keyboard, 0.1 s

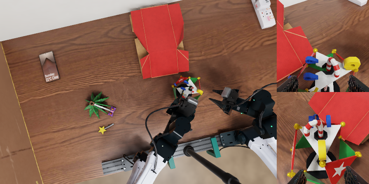R 326 848 93, -77 48 41, 46 -2 89, 38. L 202 824 77, 45 40 80, 88 -4 -48, 48. Camera 1043, 0 99 13, 100 0 0

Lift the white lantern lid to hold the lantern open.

R> x1 L> f1 x1
